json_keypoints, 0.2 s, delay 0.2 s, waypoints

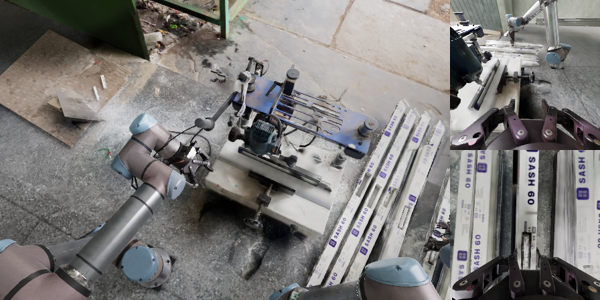R 538 -672 78, 0 1 -100, 12 99 1, 41. L 351 229 305, 0 -67 -74, -100 0 0, 65. Camera 69 15 1253, 39 19 -90, 44 -90 0
{"right": {"points": [538.6, -672.6, 197.6, 534.8, -702.4, 77.4, 542.2, -641.3, 77.8]}, "left": {"points": [351.1, 309.5, 393.6, 308.6, 228.7, 304.9, 393.8, 228.7, 304.9]}}

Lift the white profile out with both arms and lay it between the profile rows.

{"right": {"points": [537.5, -676.0, 158.2, 535.0, -696.3, 38.1, 539.5, -654.3, 38.4]}, "left": {"points": [350.0, 308.6, 393.9, 307.7, 227.9, 304.8, 393.4, 228.5, 304.9]}}
